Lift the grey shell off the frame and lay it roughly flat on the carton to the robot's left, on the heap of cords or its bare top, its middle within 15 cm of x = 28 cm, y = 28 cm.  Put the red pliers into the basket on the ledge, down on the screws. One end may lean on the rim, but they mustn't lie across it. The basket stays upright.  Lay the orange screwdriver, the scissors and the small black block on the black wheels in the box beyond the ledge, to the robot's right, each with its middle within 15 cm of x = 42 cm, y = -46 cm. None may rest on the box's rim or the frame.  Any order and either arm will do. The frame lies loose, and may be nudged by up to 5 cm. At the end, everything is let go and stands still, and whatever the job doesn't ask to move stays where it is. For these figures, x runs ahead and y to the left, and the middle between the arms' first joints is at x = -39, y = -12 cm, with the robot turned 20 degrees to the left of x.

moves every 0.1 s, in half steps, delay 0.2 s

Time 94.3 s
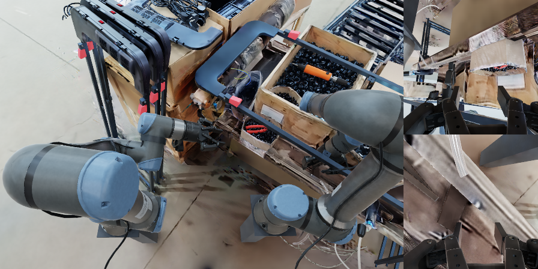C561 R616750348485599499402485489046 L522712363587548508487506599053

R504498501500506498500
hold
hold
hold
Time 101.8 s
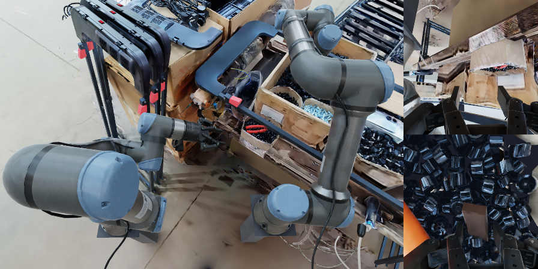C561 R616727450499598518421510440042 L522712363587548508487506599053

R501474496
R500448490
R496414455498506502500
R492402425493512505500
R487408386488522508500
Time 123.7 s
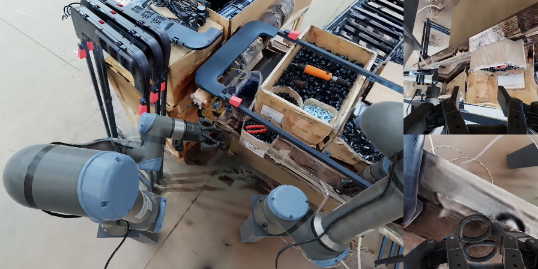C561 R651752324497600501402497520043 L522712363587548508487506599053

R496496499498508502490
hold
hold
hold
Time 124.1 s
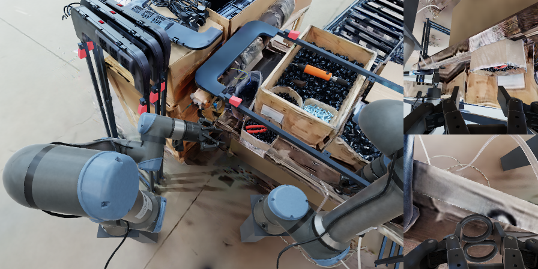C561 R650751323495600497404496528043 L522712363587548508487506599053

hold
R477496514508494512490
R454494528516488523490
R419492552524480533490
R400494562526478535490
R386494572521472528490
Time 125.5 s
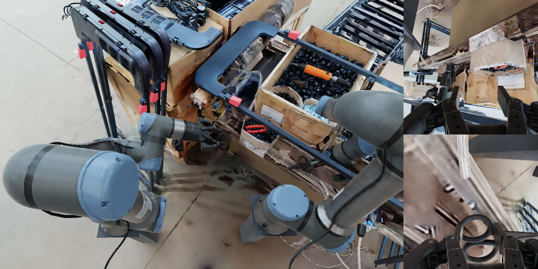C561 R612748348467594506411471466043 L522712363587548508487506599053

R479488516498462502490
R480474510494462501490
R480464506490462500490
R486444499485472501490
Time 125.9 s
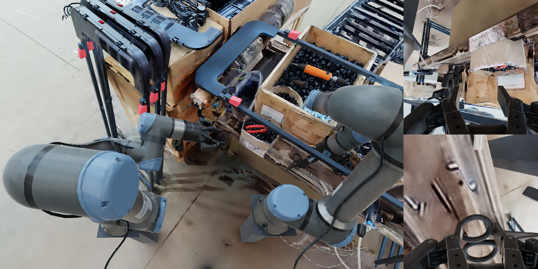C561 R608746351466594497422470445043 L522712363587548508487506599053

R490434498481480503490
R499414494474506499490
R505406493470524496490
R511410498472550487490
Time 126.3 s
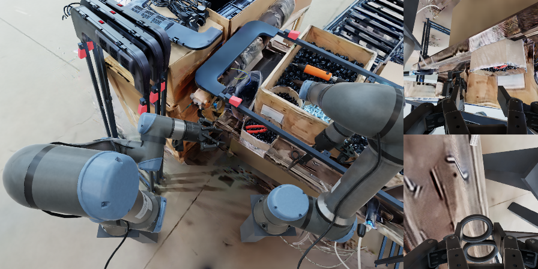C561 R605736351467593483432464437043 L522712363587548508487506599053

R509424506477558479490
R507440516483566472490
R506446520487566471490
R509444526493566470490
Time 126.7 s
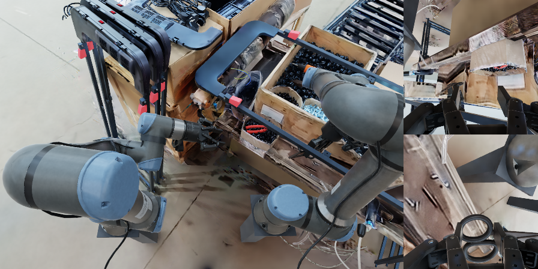C561 R607721351469592477414462465043 L522712363587548508487506599053

R510438531496564469490
R516416544504554470490
R518400552509542473490
R530388575515532476490
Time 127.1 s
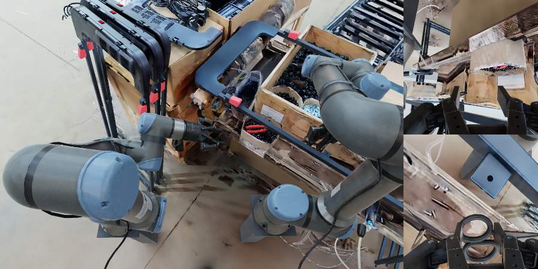C561 R608711356478596484402479505043 L522712363587548508487506599053

R535390592516526479490
R550424620512530482490
R558460631507534485490
R567512639502538488490
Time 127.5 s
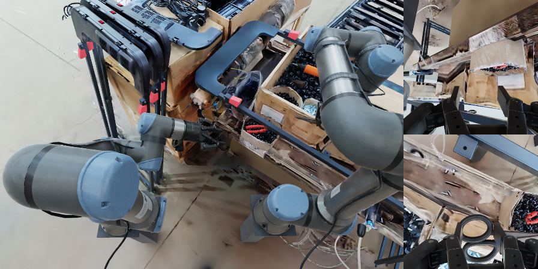C561 R614692370491599496403492524043 L522712363587548508487506599053

R568534635502536490490
R568560633502534490490
R569564631502534492490
R567572627502532490490
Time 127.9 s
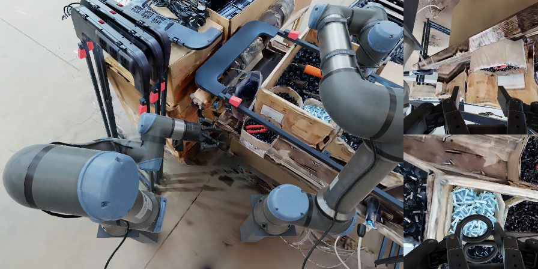C561 R625693394498600500411498545043 L522712363587548508487506599053

R567576627503532493490
R562588614503528493490
R556594600503524494490
R539596564501516494490
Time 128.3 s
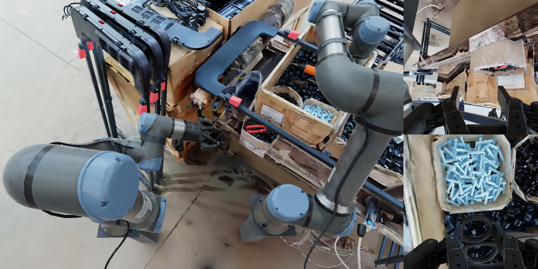C561 R637705417503600501422502562043 L522712363587548508487506599053

R525592541501510496490
R511574514
R505558507
R502532498498500500514
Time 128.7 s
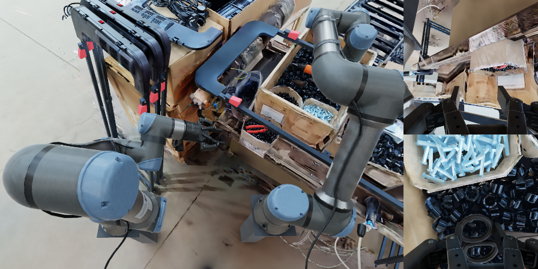C561 R644721428506600502428503569043 L522712363587548508487506599053

R500516498498500500514
R500506500500500500514
R500504500500500500510
hold
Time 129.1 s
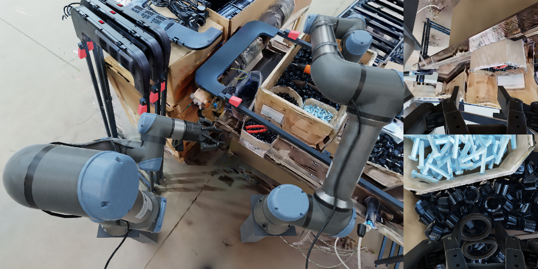C561 R644726429507600502428503570052 L522712363587548508487506599053

hold
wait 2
R498480500
R496456499
R493414497
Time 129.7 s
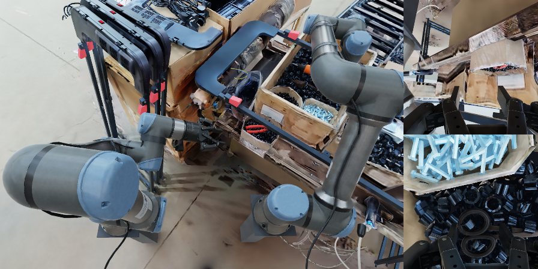C561 R644727429507600502428503570057 L522712363587548508487506599053

R491386496
R484364487502500500530
R479360480502500500530
R477360471500500500529
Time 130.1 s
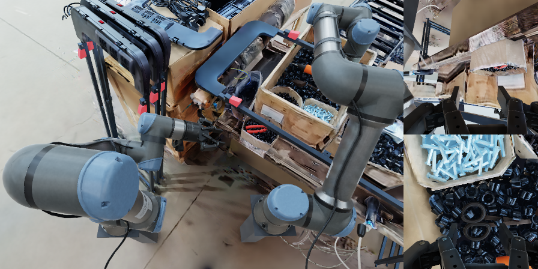C561 R643712428506600501428504570057 L522712363587548508487506599053

R477366471500500500517
R481384474
R482400478
R487428485
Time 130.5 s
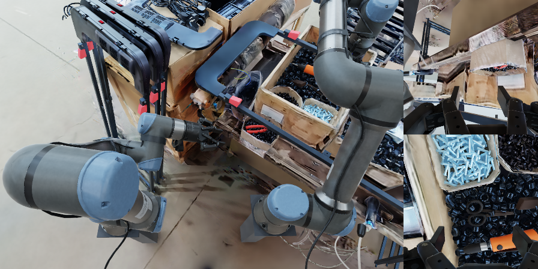C561 R640688423506600501428504570087 L522712363587548508487506599053

R488444488
R493470493
R497484495
R498496500
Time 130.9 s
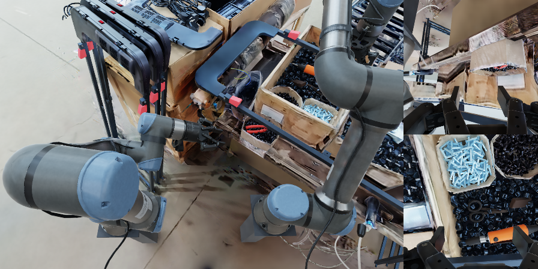C561 R637676421506600501428503570087 L522712363587548508487506599053

hold
hold
hold
hold
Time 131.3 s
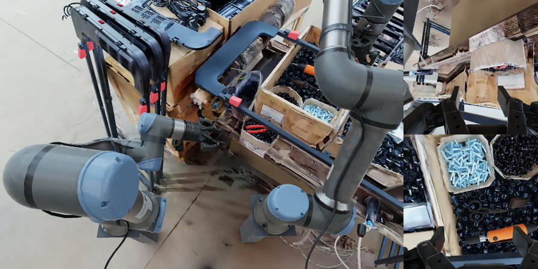C561 R637675420506600502428503570087 L522712363587548508487506599053

hold
hold
hold
hold
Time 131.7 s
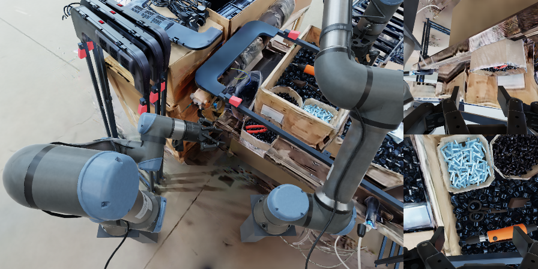C561 R637675420506600502428503570087 L522712363587548508487506599053

hold
hold
hold
hold
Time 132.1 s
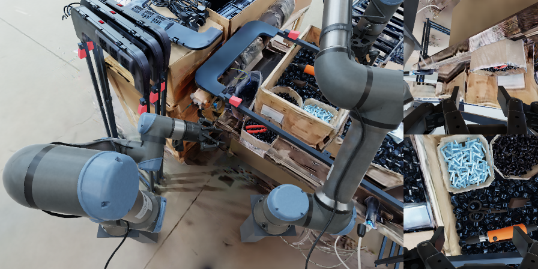C561 R637675420506600502428503570087 L522712363587548508487506599053

done
